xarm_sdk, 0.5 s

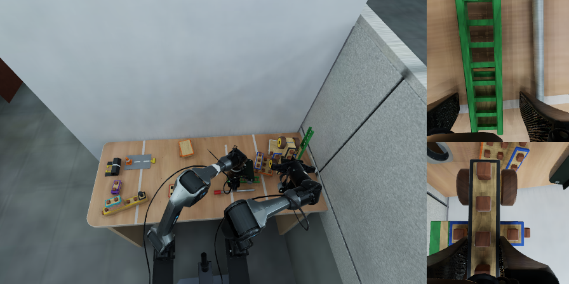R 262 -359 231, 83 0 -55, 6 99 10, 31. L 276 -155 14, -1 2 -100, -100 6 1, 68. Camera -173 -37 1026, 56 -3 -83, -4 -100 0
right.set_servo_cartesian([261.5, -358.7, 231.1, 170.1, 56.0, 168.4])
right.set_gripper_position(268)
left.set_servo_cartesian([276.3, -154.6, 14.2, 179.5, 1.3, -93.2])
left.set_gripper_position(583)

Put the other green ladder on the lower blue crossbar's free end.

right.set_servo_cartesian([261.5, -358.6, 231.1, 170.2, 56.0, 168.4])
right.set_gripper_position(0)
left.set_servo_cartesian([277.1, -155.4, 12.7, 179.9, 0.9, -93.2])
left.set_gripper_position(0)
